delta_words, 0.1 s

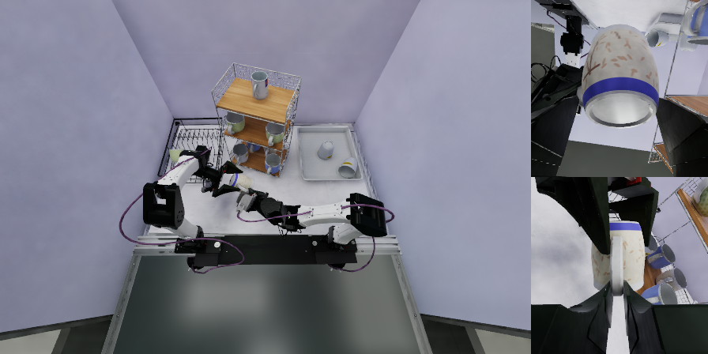R -77 760 367, -71 17 68, 47 -60 65, 13. L -127 754 414, 80 59 -11, 6 10 99, 91. Camera 956, -1 87 50, 100 1 0

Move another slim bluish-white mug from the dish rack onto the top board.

R left 9 away 8 tipaway 3 ccw 1 tipright 10 close 13 L left 27 up 11 away 2 tipleft 2 open 1
